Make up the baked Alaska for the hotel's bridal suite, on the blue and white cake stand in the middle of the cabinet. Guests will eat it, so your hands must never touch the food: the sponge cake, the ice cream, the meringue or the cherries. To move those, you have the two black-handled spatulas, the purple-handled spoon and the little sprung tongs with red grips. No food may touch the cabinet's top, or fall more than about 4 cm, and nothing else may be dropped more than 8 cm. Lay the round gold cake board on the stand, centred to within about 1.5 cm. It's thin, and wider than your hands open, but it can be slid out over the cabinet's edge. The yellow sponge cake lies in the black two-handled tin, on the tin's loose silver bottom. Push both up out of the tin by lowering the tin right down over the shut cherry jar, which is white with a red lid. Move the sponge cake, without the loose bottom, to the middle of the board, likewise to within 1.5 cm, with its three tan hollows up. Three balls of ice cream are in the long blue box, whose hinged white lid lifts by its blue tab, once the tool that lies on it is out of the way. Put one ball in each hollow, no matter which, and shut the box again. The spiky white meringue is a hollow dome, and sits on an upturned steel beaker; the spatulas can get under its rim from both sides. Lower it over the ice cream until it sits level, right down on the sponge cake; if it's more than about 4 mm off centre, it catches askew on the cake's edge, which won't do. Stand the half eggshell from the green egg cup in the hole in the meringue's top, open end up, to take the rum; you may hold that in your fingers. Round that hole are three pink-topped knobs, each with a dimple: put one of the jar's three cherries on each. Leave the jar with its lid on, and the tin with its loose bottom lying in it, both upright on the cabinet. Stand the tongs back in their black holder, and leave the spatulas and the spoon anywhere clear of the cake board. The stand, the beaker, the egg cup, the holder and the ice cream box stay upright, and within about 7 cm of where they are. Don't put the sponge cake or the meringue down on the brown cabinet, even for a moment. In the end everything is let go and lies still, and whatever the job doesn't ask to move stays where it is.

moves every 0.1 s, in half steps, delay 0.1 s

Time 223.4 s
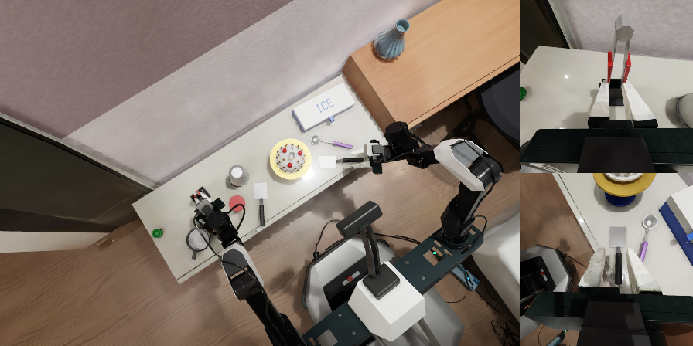C581 R580828314423564496495501600035 L445839283441544568575499566020

hold
hold
hold
L500502500500500500518
L500500500500500500518
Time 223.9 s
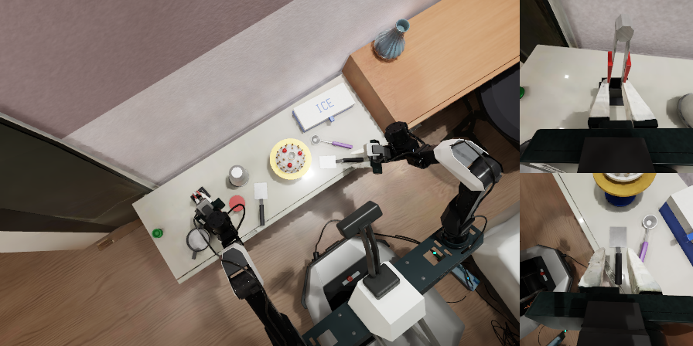C581 R580828314423564496495501600035 L445840283441544568575499566028

L500500500498500499510
hold
hold
hold
hold
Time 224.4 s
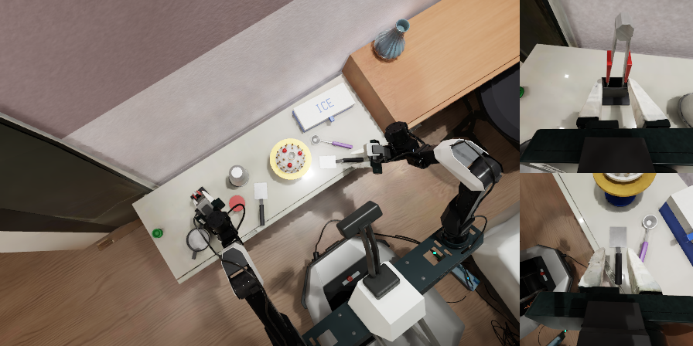C581 R580828314423564496495501600035 L445840283441544568575499566038

L509488489
L518474478
L532468474500502500505
L540470476498506499505
L561496489489516494514
L575512497484522492511
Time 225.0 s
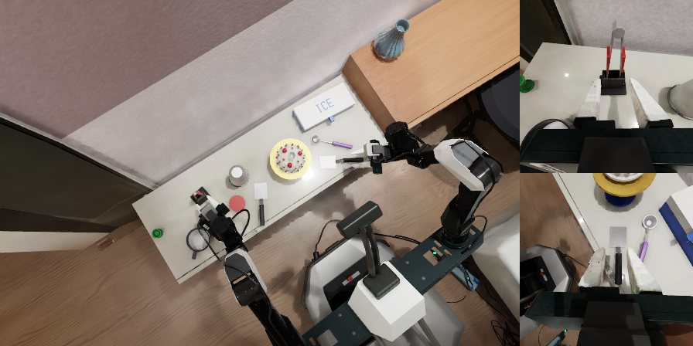C581 R580828314423564496495501600035 L451835278443547568577500564048

L554512503489516494506
L554514503491518492514
L561518504486522491514
L559516504488520493508
L549510504489516494519
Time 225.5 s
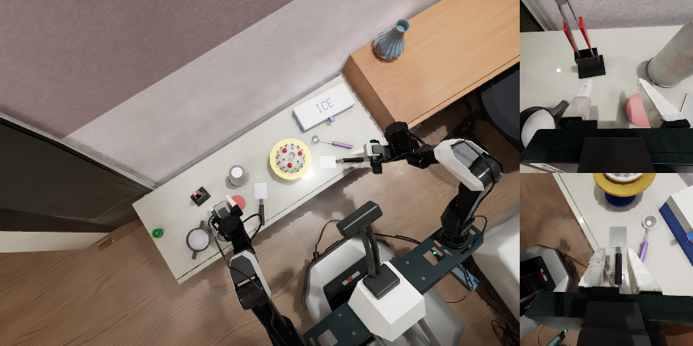C581 R580828314423564496495501600035 L464839278456557570585501552066

L544510503491514495518
L540508505494512495510
L533506504494512495500
L529506503494510495500
L519502502497506497500
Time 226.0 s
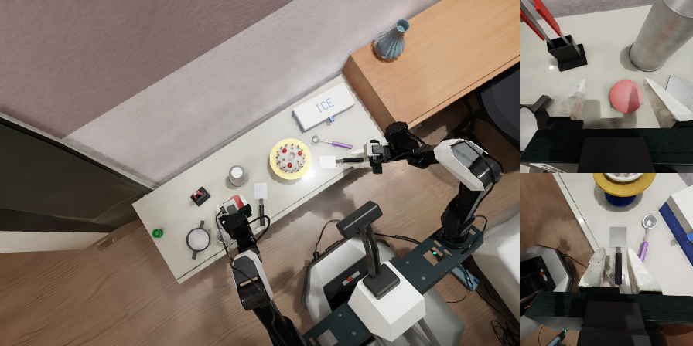C581 R580828314423564496495501600035 L473842278466564569590500544085

L517500504498506499500
L519502502498506499500
L520502504497508497500
L520502504497508497500
L517500504498506499500
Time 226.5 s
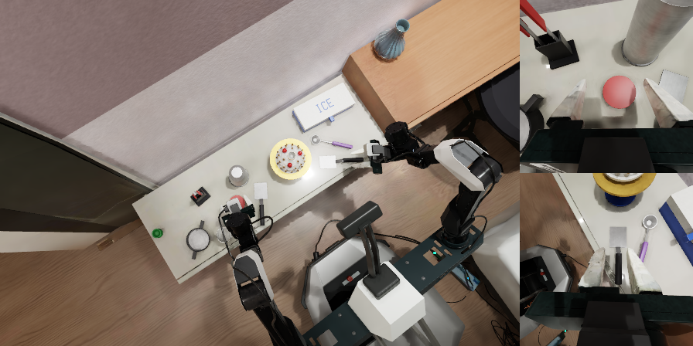C581 R580828314423564496495501600035 L475843278469566569591500541085

L512498505
L509498502
L504498501
L504498501
L504498501
L504498501
L504498501
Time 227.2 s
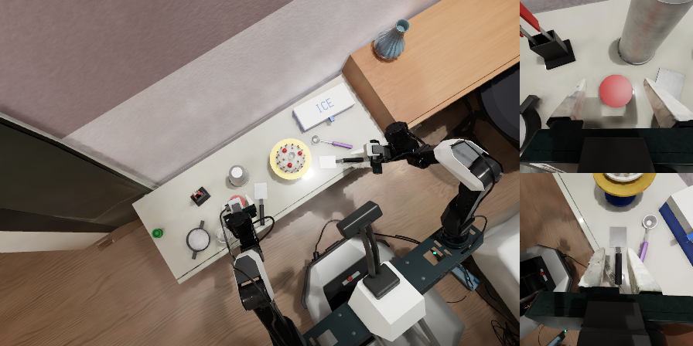C581 R580828314423564496495501600035 L477843279471566569592500539085

hold
hold
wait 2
L501514498
L500528497497500500500
L500540497496500499491
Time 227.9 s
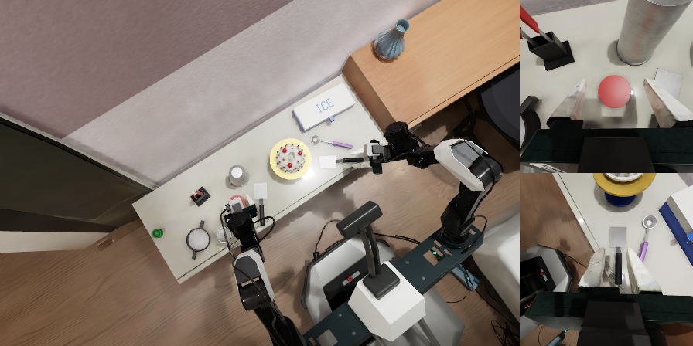C581 R580828314423564496495501600035 L477843279471565570592500539085

L498544496497500497491
L497538497498500499495
L495534496
L495522496499498502477
L495512496499498502477
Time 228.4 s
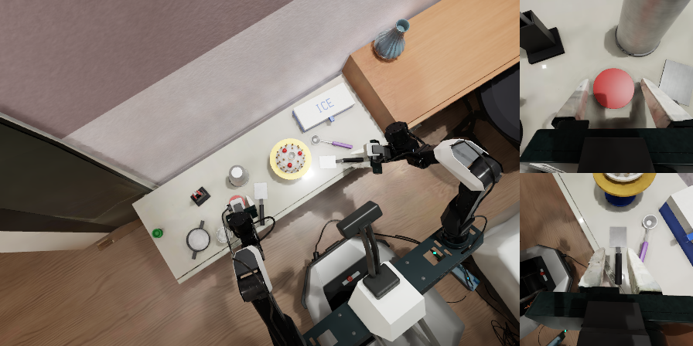C581 R580828314423564496495501600035 L478851279472567569593499538072

L495504496500498500487
L494502498500500500495
L494502498499498502495
L494502498499498502495
L498488499500500500505
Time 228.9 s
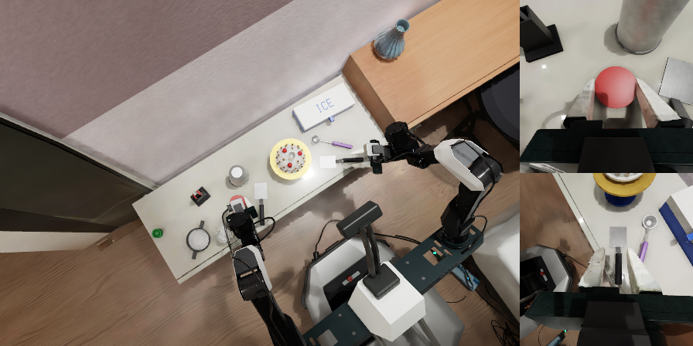C581 R580828314423564496495501600035 L478852279472567569593499538058

L498474499
L496456502
L496444505
L498434499
L500428490
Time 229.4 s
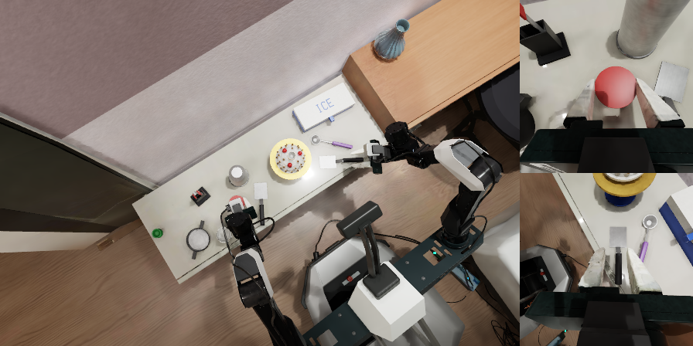C581 R580828314423564496495501600035 L478844278473568568593500538058

L504422464
L507422441
L506452433
L502478442
L502502450
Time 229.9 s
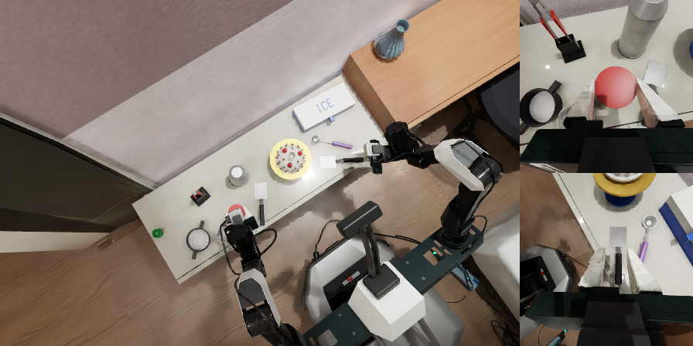C581 R580828314423564496495501600035 L479830266472566570593500538058

L502502460
L501496470
L500494482
L500496484
L499498486
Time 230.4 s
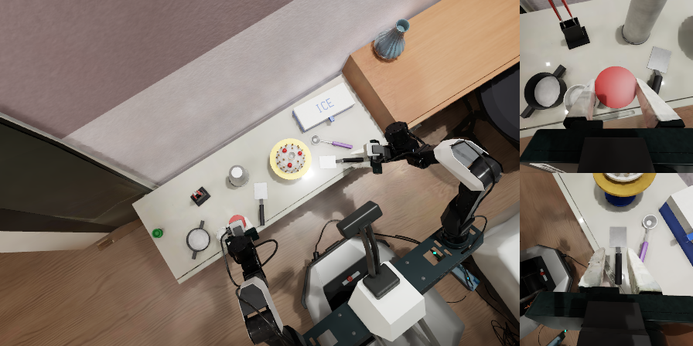C581 R580828314423564496495501600035 L479831259472567569593500538058

L500498484
L500498484502498501500
L500498484
L500498484
L500496490
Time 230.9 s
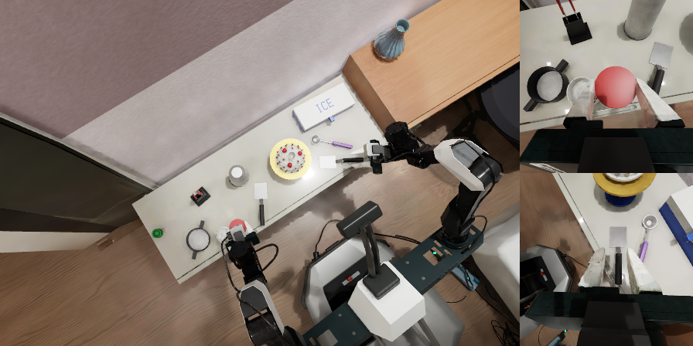C581 R580828314423564496495501600035 L480831256471567569592500539058

L500496497
hold
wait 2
L484500492506500502500
L467504483509500505500
L453508472508498506500
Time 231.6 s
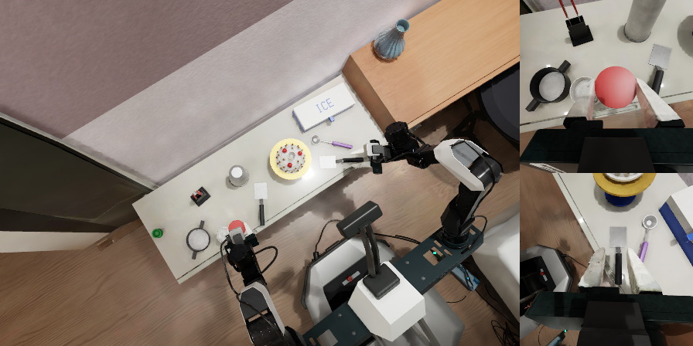C581 R580828314423564496495501600035 L478830255471564572593499538058

L451512468509498505500
L465508476505498504500
L473514480503498503500
L474514484506500502500
L479516485
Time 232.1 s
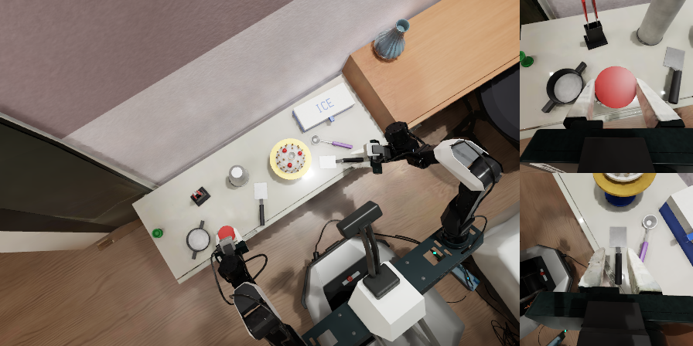C581 R580828314423564496495501600035 L469831250469557576593500538058

L492522491
L498522499
L500518500
L499514504
L497504510
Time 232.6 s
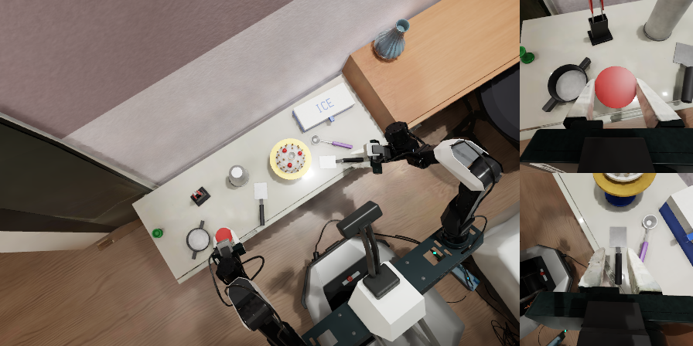C581 R580828314423564496495501600035 L467835249468557576592500538058

L497502510
L499502507494500498500
L499502504488500495500
L498496506485500496500
L498496506485500496500
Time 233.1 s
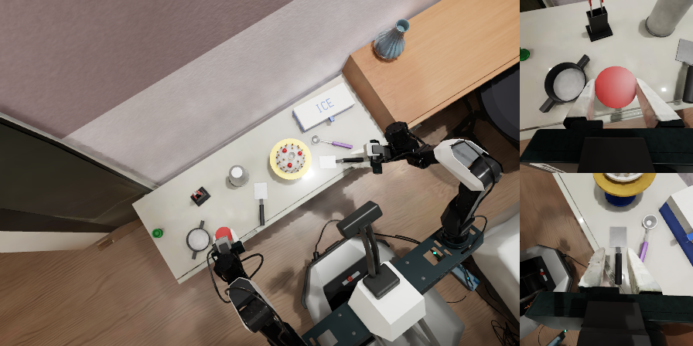C581 R580828314423564496495501600035 L467836250471563572592500538058

L499502504491500498500
L499508504
L502512501
L502508501
L502504501
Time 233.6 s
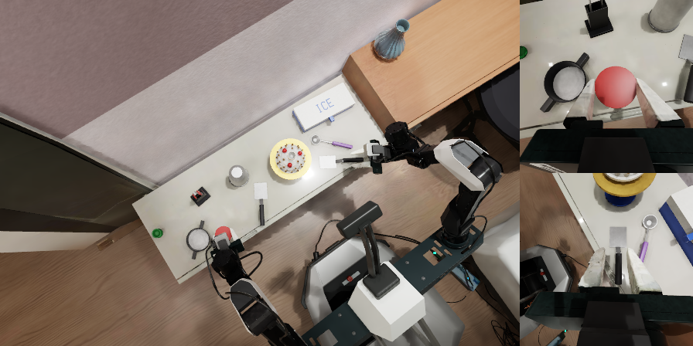C581 R580828314423564496495501600035 L467837250471566570592500538058

L502504501
L502504501
L502504501
L503504500
L501504498
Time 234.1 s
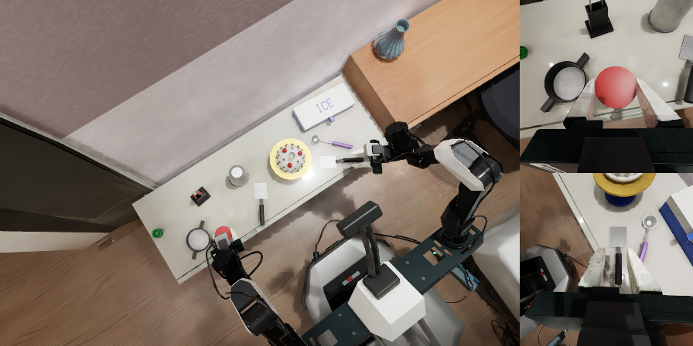C581 R580828314423564496495501600035 L467837251471566570592501538058

hold
L500502500498500499522
L500502500498500499522
L500498500500500500514
L499494502
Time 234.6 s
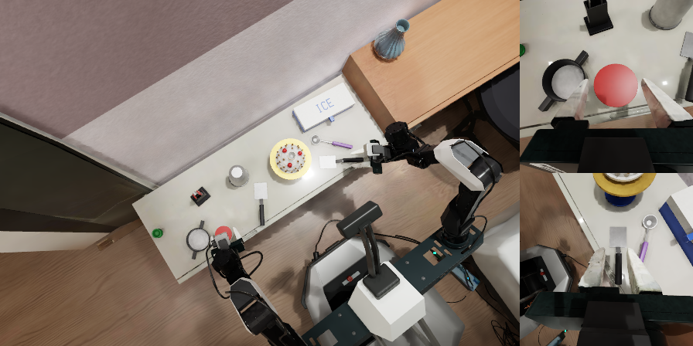C581 R580828314423564496495501600035 L467838250471567569592500538079

hold
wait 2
L499478502
L499456502
L496434489
L493430471
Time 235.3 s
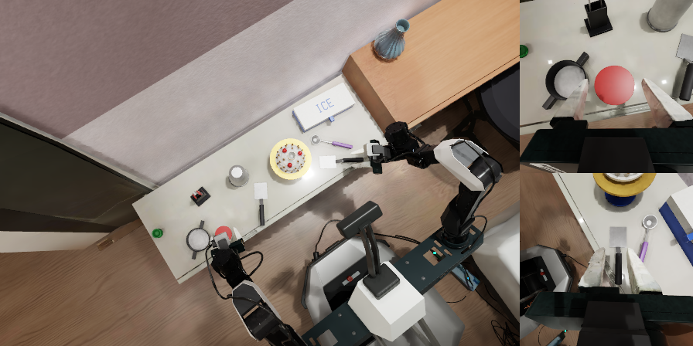C581 R580828314423564496495501600035 L468834250472568568592500538080

L490436443503500503500
L490444424
L488460430
L489470447
L493486471
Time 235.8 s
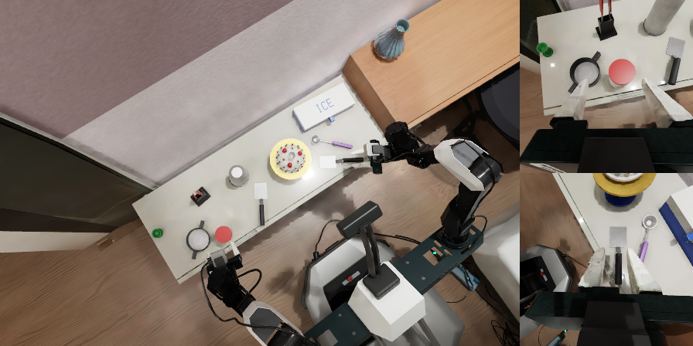C581 R580828314423564496495501600035 L466820238472565570593500537080

L496498486
L498500496
hold
hold
hold
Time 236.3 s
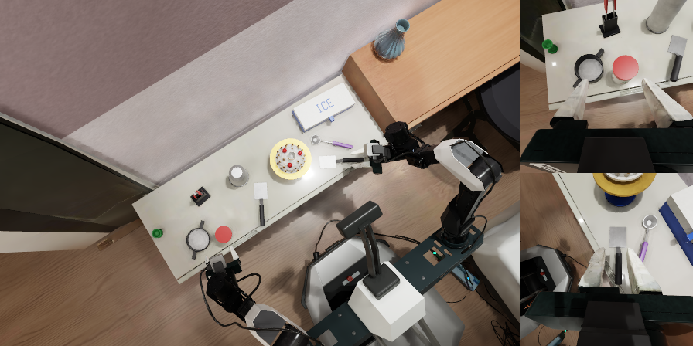C581 R580828314423564496495501600035 L466819235471566569593500538080

hold
hold
hold
hold
hold
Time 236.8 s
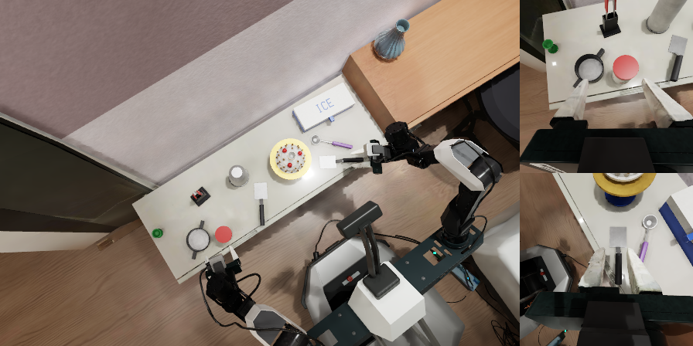C581 R580828314423564496495501600035 L466819235471566569592500538080

hold
hold
hold
hold
hold
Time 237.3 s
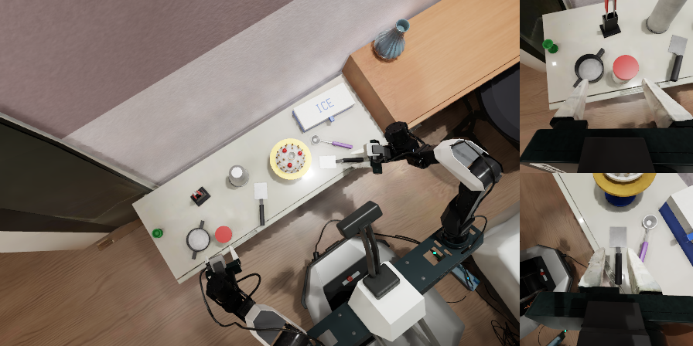C581 R580828314423564496495501600035 L466819235471566569592500538080

done
